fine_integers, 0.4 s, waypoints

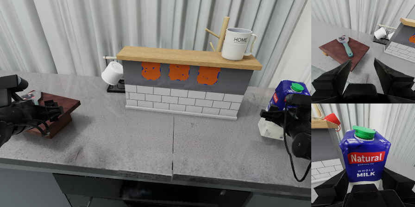R 414 -389 157, 96 -22 -18, -22 -98 1, 71. L 243 349 203, 85 25 -47, 33 -94 11, 60. Camera -103 -1 503, 81 8 -58, 11 -99 2
41354,-38903,15719,22967,-2486,19087,7074,24317,34892,20251,-25690,-5234,-15756,6050

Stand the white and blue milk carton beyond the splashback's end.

42052,-43833,13883,22356,-3606,18600,4497,26372,37580,20362,-24892,-7191,-14255,5980
